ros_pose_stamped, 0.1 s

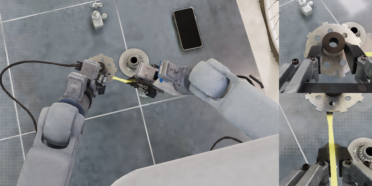R 373 9 112, 31 62 -72, 89 -46 -1, 9. L 422 85 151, 58 -34 -74, -51 -86 0, 31. Camera 111 40 1196, 20 -5 -98, -23 -97 0
right_pose: {position: {x: 0.3733, y: 0.0091, z: 0.1123}, orientation: {x: -0.794, y: -0.479, z: -0.317, w: 0.199}}
right_gripper: {position: 0.0094}
left_pose: {position: {x: 0.4217, y: 0.0853, z: 0.1510}, orientation: {x: 0.900, y: -0.244, z: 0.348, w: 0.095}}
left_gripper: {position: 0.0315}

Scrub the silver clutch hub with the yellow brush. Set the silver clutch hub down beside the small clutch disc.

right_pose: {position: {x: 0.3612, y: 0.0153, z: 0.1122}, orientation: {x: -0.789, y: -0.487, z: -0.306, w: 0.217}}
right_gripper: {position: 0.0000}
left_gripper: {position: 0.0000}
